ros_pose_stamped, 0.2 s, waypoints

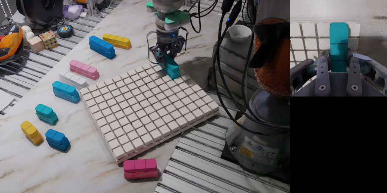R 385 -168 68, 0 0 -100, -56 -83 0, 31. Camera 75 552 758, 33 -58 -75, -89 -45 -5
pose: {position: {x: 0.3849, y: -0.1681, z: 0.0683}, orientation: {x: 0.957, y: -0.292, z: -0.002, w: 0.001}}
gripper: {position: 0.0310}

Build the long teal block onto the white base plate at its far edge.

pose: {position: {x: 0.3849, y: -0.1681, z: 0.0651}, orientation: {x: 0.956, y: -0.292, z: -0.003, w: 0.001}}
gripper: {position: 0.0000}
